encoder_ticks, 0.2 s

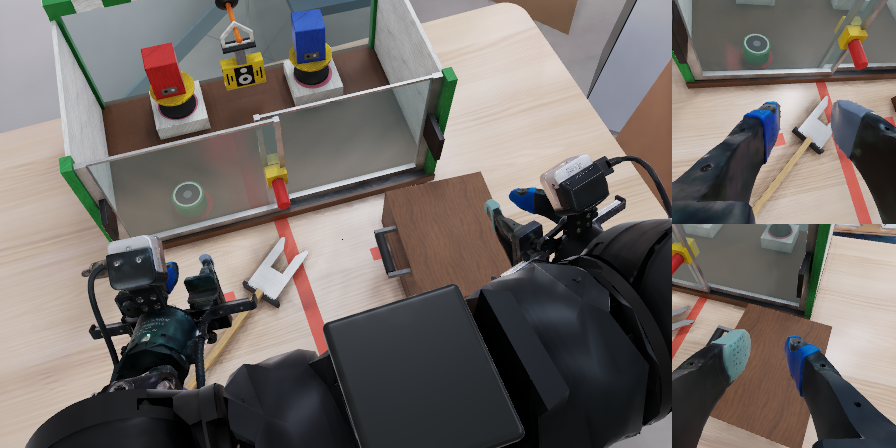R joints -60 30 22 124 31 10 -1, 208 -218 215, 88 20 -42, 22 -97 0, 26. L joints 26 -41 18 123 -41 19 15, 263 120 186, 83 -29 -48, -21 -96 20, 31. Camera -51 66 787, 45 -16 -88, -34 -94 0
1361,2388,2298,3457,2405,2160,2033,26,2344,1576,2250,3451,1586,2263,2221,31

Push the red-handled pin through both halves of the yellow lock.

1361,2388,2298,3457,2405,2160,2033,26,2475,1495,2161,3490,1578,2235,2146,32
